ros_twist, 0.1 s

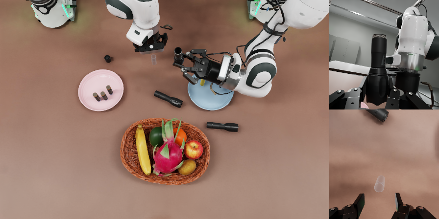R 256 -38 103, -4 1 -100, 16 -99 -1, 58. L 385 68 244, -23 -93 27, -94 29 20, 38. Camera 856 33 1050, -33 -2 -94, 0 100 -2

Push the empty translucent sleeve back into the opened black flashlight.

right_twist: {linear: {x: 0.001, y: -0.002, z: -0.003}, angular: {x: 0.00, y: 0.00, z: 0.00}}
right_gripper: {position: 0.058}
left_twist: {linear: {x: 0.000, y: 0.000, z: 0.000}, angular: {x: 0.00, y: 0.00, z: 0.00}}
left_gripper: {position: 0.000}
